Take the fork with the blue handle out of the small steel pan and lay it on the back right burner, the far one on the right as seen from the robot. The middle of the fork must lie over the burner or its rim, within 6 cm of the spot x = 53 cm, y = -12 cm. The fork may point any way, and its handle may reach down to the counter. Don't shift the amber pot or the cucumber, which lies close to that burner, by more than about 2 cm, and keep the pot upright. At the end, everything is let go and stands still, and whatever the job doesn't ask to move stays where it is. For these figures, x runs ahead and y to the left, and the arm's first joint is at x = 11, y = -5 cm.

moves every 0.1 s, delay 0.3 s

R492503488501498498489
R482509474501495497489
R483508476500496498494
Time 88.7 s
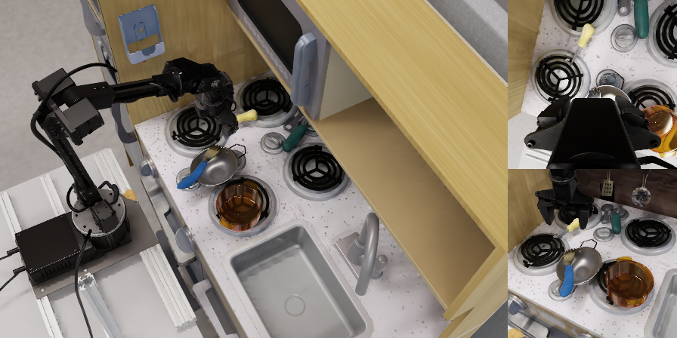C558 R486742425503599514428493569056

R484508475501498498500
R483511472501496497500
R482512471500497498500
R486510479501498499500
R489511484501498499500
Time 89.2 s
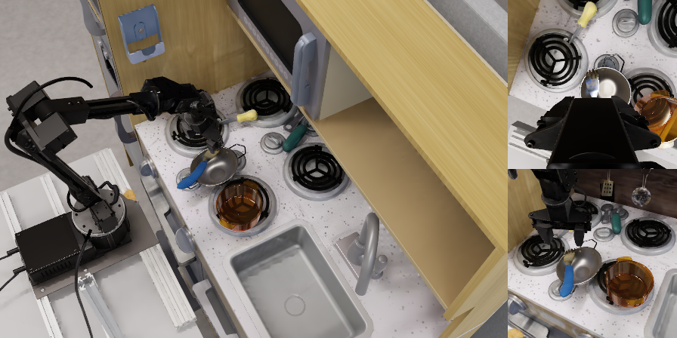C558 R479745415509598516422497562046

R491513487
R492512489500500500500
R492511491500499500500
R493510493
R494509493500499502500
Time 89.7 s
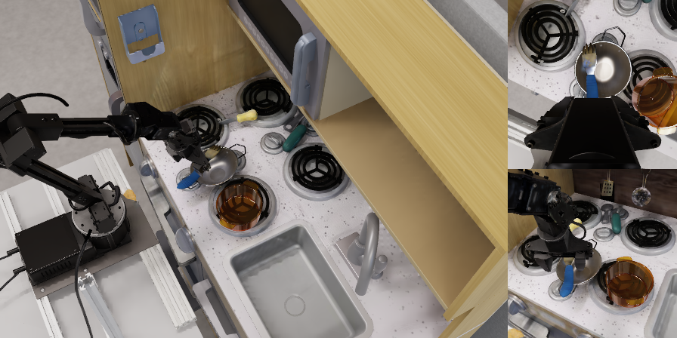C558 R474749407514597518419501559046

R494508493
R494508493500500501500
R494508494
R495507495
R496505497
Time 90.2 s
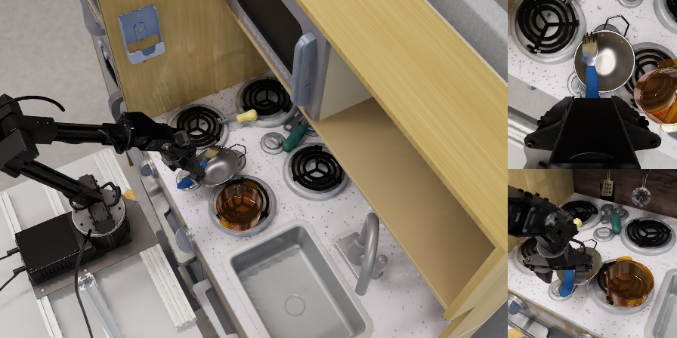C558 R473753404516597520418502557046

R497504498
R497503498
R497503498
R497503498
R497503499
R498502499
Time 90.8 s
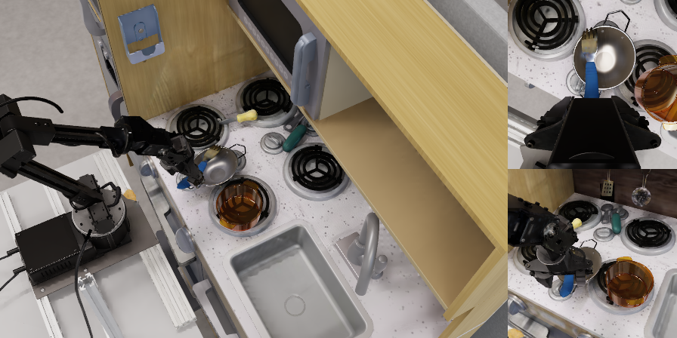C558 R472754403517597520417502556046

hold
hold
R499511499
R499522499
R497520498
